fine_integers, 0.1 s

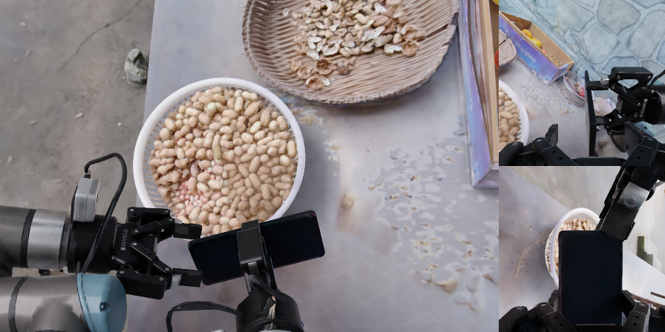R 279 39 250, 72 20 -67, 65 16 75, 78. L 267 112 262, -5 -94 -33, -72 -19 67, 88. Camera 197 -59 1021, 24 14 -96, 3 -99 -14
27867,3935,24957,15222,19723,8904,7848,26654,11221,26202,17694,-7910,4913,8759

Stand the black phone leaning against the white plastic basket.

27872,3922,24937,15226,19719,8904,3795,26624,11245,26158,17684,-7886,4901,8321
